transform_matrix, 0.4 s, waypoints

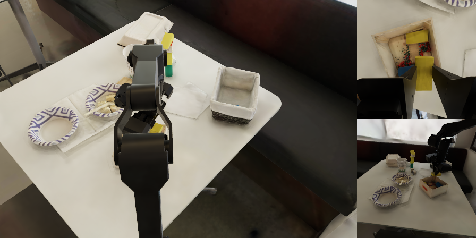R 374 -96 111, 10 10 -99, 74 -67 1, 20. Camera -118 -2 737, 59 -22 -77, -34 -94 0
matrix: 0.665 0.741 0.097 0.374 0.734 -0.672 0.098 -0.096 0.138 0.007 -0.990 0.111; gripper: 0.020

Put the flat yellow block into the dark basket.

matrix: 0.912 0.293 0.286 0.373 0.298 -0.954 0.029 -0.194 0.282 0.059 -0.958 0.129; gripper: 0.000
